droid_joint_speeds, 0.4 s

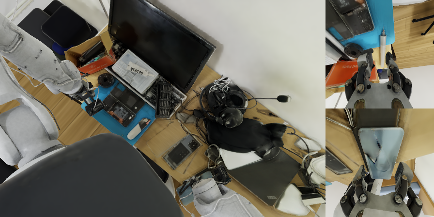R joints 27 -66 -70 -124 95 28 -16, 230 -198 21, 0 0 -100, -23 -97 0, 88. L joints 110 29 -52 -135 67 -10 -23, 127 403 73, 1 3 -100, -100 9 0, 32. Camera 203 -11 1010, 14 16 -98, 75 -66 0

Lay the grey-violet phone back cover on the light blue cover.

[0.08, -0.15, 0.21, 0.00, 0.15, 0.14, 0.06, 0.27, 0.00, 0.00, 0.00, 0.00, 0.00, 0.00, 0.00, 0.73]
